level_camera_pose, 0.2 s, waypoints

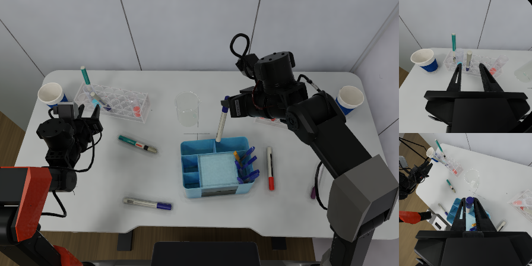R 64 593 383, -59 65 48, 79 33 52, 15. L -325 712 442, 4 21 98, 100 -5 -3, 38. Camera 853, -1 89 45, 100 1 0
R516648346441565548579533552015 L419678360504521598600495497038

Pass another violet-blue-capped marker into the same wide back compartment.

R515650344443565551579524557000
